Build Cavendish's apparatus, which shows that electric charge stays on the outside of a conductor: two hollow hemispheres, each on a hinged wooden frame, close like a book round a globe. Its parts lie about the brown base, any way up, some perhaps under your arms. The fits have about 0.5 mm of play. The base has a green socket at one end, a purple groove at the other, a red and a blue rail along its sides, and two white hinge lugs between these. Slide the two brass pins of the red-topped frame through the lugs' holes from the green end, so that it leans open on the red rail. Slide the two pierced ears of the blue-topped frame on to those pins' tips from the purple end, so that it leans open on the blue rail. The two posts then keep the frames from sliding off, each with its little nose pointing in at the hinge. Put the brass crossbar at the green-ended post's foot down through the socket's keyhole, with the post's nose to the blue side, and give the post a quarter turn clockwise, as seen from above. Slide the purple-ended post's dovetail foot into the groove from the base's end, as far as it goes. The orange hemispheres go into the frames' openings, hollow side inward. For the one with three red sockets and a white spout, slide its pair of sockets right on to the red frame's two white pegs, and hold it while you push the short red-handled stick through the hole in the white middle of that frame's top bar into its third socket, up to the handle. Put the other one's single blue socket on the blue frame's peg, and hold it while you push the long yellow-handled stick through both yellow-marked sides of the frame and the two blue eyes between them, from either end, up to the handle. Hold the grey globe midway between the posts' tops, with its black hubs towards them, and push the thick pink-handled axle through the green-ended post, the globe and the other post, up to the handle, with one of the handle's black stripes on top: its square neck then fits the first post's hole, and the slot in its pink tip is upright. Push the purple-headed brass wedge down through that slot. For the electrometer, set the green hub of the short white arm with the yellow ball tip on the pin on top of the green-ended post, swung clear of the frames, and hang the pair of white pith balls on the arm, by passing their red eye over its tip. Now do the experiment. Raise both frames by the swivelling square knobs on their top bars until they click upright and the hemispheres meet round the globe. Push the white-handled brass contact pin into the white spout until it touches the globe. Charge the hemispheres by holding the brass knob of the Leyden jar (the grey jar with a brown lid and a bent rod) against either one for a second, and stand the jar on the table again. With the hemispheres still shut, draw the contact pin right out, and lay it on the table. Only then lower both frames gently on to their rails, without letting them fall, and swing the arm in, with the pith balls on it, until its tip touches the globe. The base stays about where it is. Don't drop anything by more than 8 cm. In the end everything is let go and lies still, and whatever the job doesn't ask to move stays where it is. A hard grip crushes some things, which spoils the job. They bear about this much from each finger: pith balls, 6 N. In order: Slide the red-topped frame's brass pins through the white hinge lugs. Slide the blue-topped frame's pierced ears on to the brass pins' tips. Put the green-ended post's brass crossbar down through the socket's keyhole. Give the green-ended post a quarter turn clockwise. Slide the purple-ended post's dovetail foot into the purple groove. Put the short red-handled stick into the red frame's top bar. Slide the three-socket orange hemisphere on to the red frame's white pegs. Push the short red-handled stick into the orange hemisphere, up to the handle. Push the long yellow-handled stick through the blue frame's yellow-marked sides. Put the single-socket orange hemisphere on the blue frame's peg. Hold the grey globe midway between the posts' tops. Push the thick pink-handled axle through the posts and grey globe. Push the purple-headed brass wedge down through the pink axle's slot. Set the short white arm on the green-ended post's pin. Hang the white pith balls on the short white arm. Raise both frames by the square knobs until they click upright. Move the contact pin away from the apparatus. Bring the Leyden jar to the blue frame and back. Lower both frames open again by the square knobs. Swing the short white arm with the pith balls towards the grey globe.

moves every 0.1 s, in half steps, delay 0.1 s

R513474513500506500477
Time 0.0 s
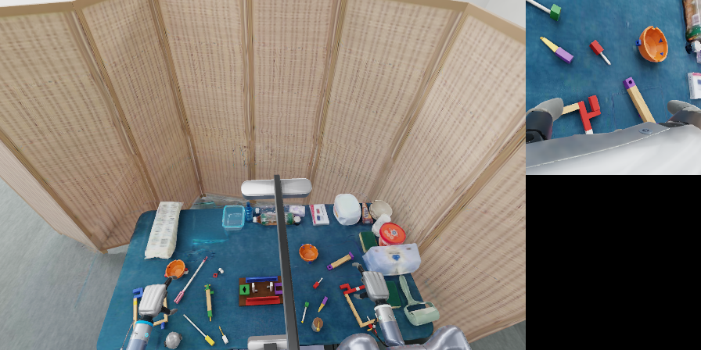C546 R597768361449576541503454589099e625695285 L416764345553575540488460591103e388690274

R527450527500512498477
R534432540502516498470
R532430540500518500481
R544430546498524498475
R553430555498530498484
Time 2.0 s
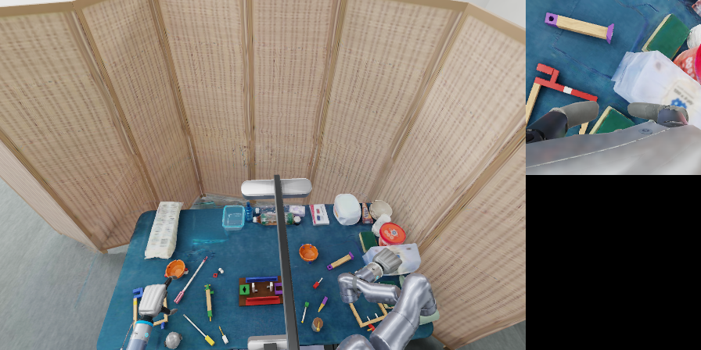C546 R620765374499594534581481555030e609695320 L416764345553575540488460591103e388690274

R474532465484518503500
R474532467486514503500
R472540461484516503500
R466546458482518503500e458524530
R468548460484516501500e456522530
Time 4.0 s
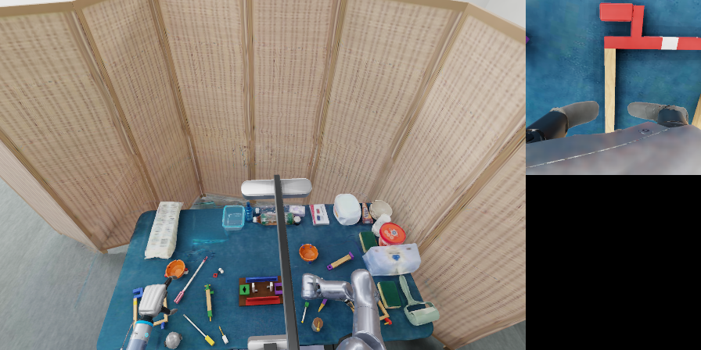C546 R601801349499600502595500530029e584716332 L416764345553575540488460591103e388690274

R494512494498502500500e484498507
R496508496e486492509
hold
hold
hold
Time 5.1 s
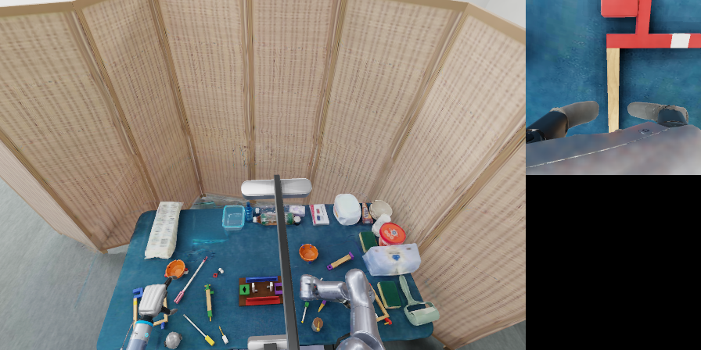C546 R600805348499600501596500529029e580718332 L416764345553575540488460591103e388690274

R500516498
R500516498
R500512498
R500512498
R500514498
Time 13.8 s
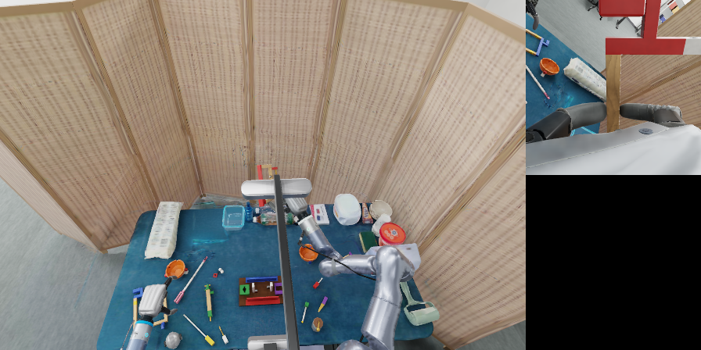C546 R504693402405531507482429568012e592670331 L416764345553575540488460591103e388690274

R470508458505478490492
R466510450505476488492
R468510454505478490492
R468512452505478490492
R467514446505474488492
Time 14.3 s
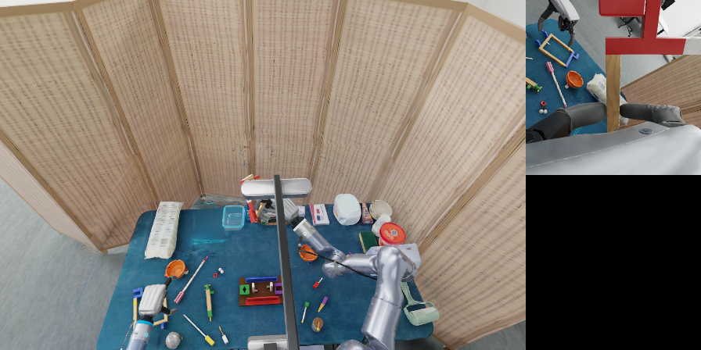C546 R496695391408538490464429561012e592668330 L416764345553575540488460591103e388690274

R470512452505478488492
R476518455505478486492
R477526449503474486492
R482524457505480486492
R488530459505482486492
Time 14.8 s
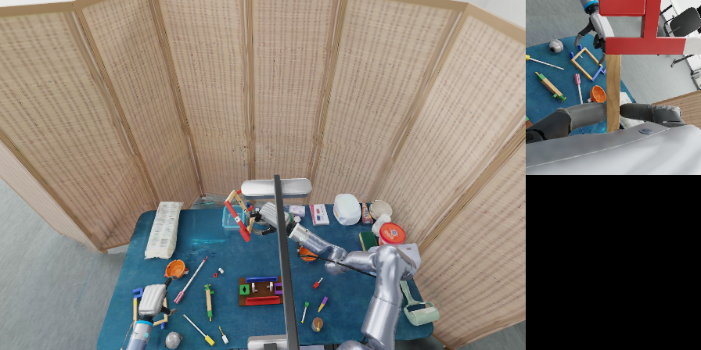C546 R488701377418549471443433548012e590666330 L416764345553575540488460591103e388690274

R492540452503478484492
R494538458505482484492
R502542464505484482492
R506548460503482482492
R508552462503482480492
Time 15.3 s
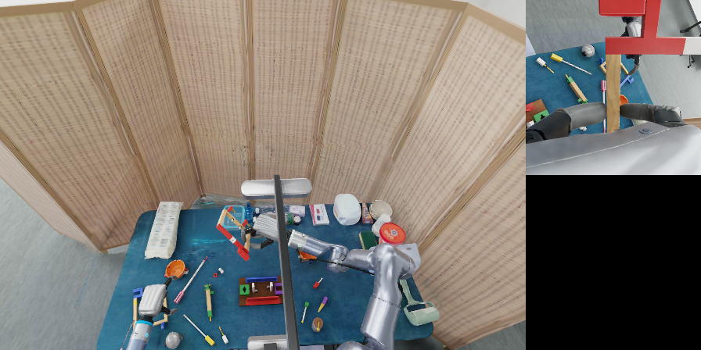C546 R488712366433561459426442535012e589665330 L416764345553575540488460591103e388690274

R510554462503484482492
R512556463505484480492e500504502
R514558461503484480492
R514558465503484480492
R516560465503484480492
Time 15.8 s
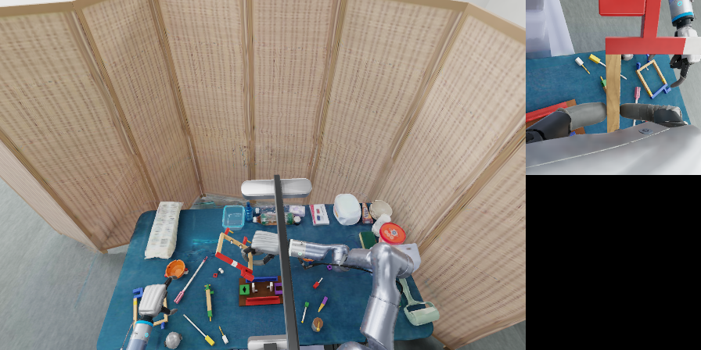C546 R491725357449572453414454523012e588665331 L416764345553575540488460591103e388690274

R516562463503484480492
R518562467503486482492
R519564471503486482492
R519566473503488480492
R511540483503492488492
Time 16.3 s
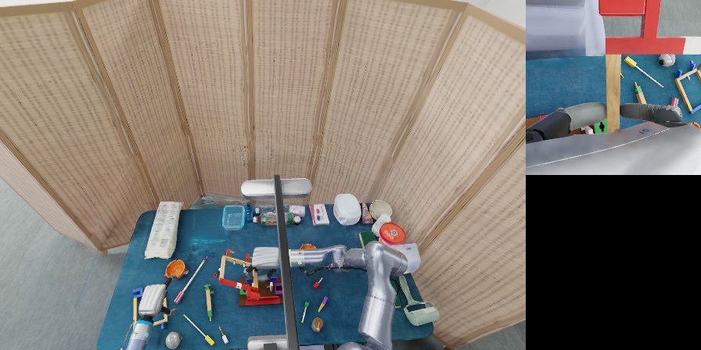C546 R495741349468581450405469510012e585666333 L416764345553575540488460591103e388690274

R513540487503494490492
R519554487505492488492
R525570483503490482492
R516542491501494490492
R516540495503496490492
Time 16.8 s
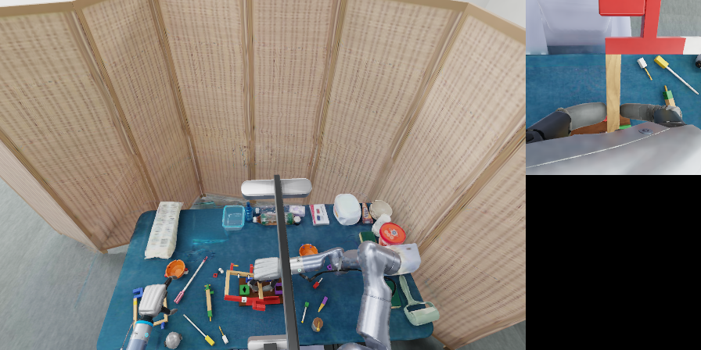C546 R500754345481585450402480503012e582670335 L416764345553575540488460591103e388690274

R520554495505496488492
R528570491505494484492
R518544495502496492492
R518544497502498492492
R522556497503496490492
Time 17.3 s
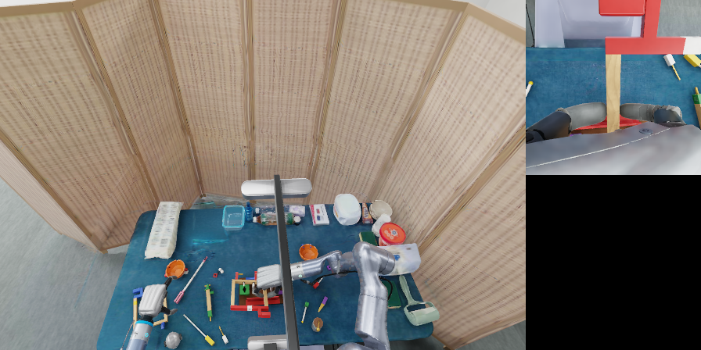C546 R505767344492588453401489498012e580675337 L416764345553575540488460591103e388690274

R528570495503494486492
R518544499503498490492
R514542497502498494492
R512550499502498494492
R514554497500498494492
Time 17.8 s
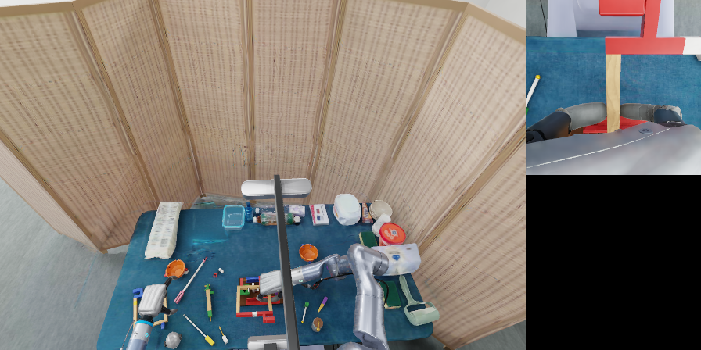C546 R509780343500589455400497495012e579680339 L416764345553575540488460591103e388690274

R510542499500498496492
R506534498
R502528498
R502524498
R502518498
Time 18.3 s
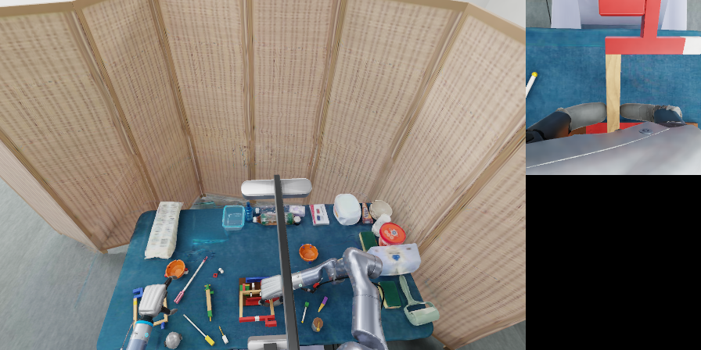C546 R511788343502589455400499494012e578687340 L416764345553575540488460591103e388690274

R500514498
R500514500500500498492
R500514500
R502516500
R500510500
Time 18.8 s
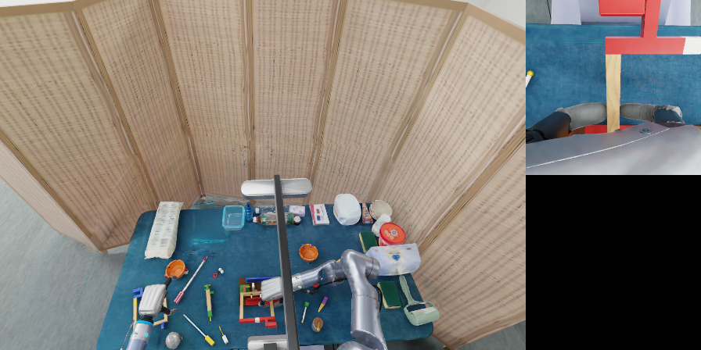C546 R511792343503589455400500493012e577690340 L416764345553575540488460591103e388690274

R502504498
hold
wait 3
R500498498
R502498496500502502492
R508498498
